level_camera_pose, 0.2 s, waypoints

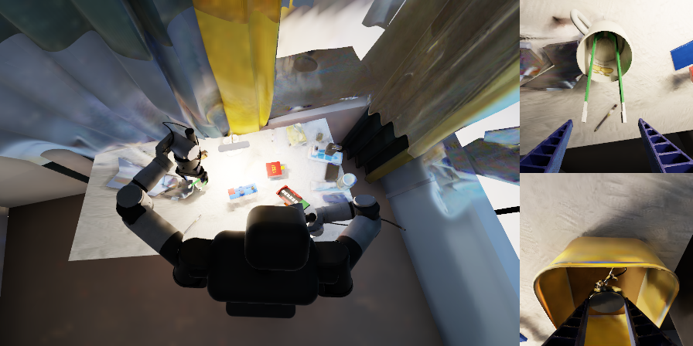R 73 1248 98, -26 96 -3, 12 0 -99, 39. L -301 1113 314, -3 98 -18, 99 0 -17, 75. Camera 1297, 1 95 30, 100 -1 0
R518812274474596497512500401039 L425778328497598482599500483075

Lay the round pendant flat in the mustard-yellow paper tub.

R518815274474597497512500401000 L425778328497598482599500483076
